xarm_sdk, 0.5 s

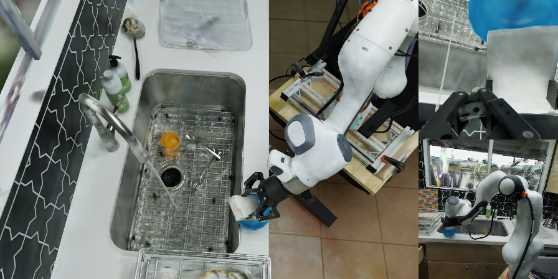R 655 43 359, 61 -28 -74, 42 91 0, 59. Camera 925 188 1346, -31 -34 -89, -74 67 0
arm.set_servo_cartesian([654.9, 43.2, 358.8, -179.8, 41.9, 155.5])
arm.set_gripper_position(574)

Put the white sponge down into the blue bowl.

arm.set_servo_cartesian([649.9, 48.7, 323.1, -179.8, 41.9, 155.4])
arm.set_gripper_position(187)
